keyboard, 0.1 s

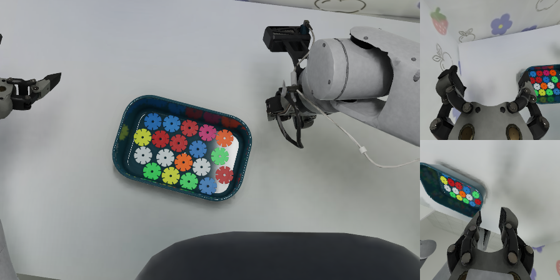R 123 868 216, -24 97 1, 96 24 12, 40. L -304 802 286, 25 57 78, 95 2 -32, 121. Camera 1020, 0 98 19, 100 0 0

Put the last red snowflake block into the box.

esc
